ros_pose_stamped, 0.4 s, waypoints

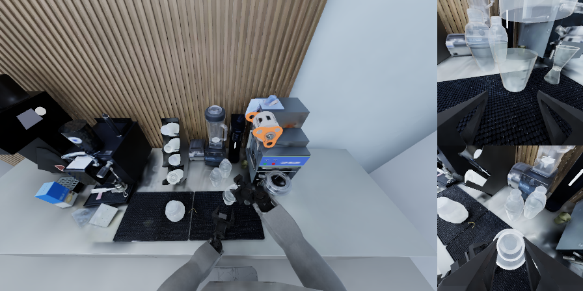R 500 -24 241, 60 52 -61, 65 -76 -1, 44. L 446 21 51, 95 -28 -17, -28 -96 1, 89. Base. Camera 158 61 957, 69 0 -73, 0 -100 0
right_pose: {position: {x: 0.5001, y: -0.0240, z: 0.2411}, orientation: {x: -0.843, y: -0.309, z: -0.412, w: 0.155}}
right_gripper: {position: 0.0437}
left_pose: {position: {x: 0.4459, y: 0.0208, z: 0.0513}, orientation: {x: 0.758, y: -0.105, z: 0.636, w: 0.094}}
left_gripper: {position: 0.0893}
base: {forward: 0.0000, left: 0.0000, turn_left: 0.000}

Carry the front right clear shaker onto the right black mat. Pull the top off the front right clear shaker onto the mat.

right_pose: {position: {x: 0.4437, y: -0.0181, z: 0.2257}, orientation: {x: -0.842, y: -0.316, z: -0.406, w: 0.159}}
right_gripper: {position: 0.0371}
left_pose: {position: {x: 0.4586, y: 0.0782, z: 0.0536}, orientation: {x: 0.759, y: -0.120, z: 0.633, w: 0.099}}
left_gripper: {position: 0.0900}
base: {forward: -0.0001, left: 0.0000, turn_left: 0.000}
